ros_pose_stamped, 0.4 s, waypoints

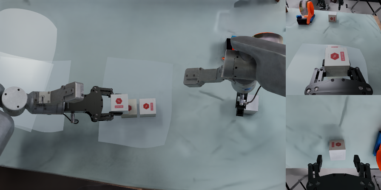R 389 -274 93, -3 -18 -98, 98 -22 1, 68. L 387 54 88, -1 -96 -29, -100 1 0, 39. Camera 134 -2 1213, 24 -1 -97, -5 -100 0
right_pose: {position: {x: 0.3889, y: -0.2740, z: 0.0932}, orientation: {x: 0.778, y: 0.622, z: -0.070, w: 0.059}}
right_gripper: {position: 0.0684}
left_pose: {position: {x: 0.3869, y: 0.0543, z: 0.0877}, orientation: {x: 0.565, y: -0.572, z: 0.419, w: 0.422}}
left_gripper: {position: 0.0392}

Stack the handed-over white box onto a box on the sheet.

right_pose: {position: {x: 0.3842, y: -0.2979, z: 0.0814}, orientation: {x: 0.757, y: 0.644, z: -0.085, w: 0.073}}
right_gripper: {position: 0.0689}
left_pose: {position: {x: 0.3870, y: 0.0555, z: 0.0866}, orientation: {x: 0.565, y: -0.573, z: 0.417, w: 0.422}}
left_gripper: {position: 0.0326}
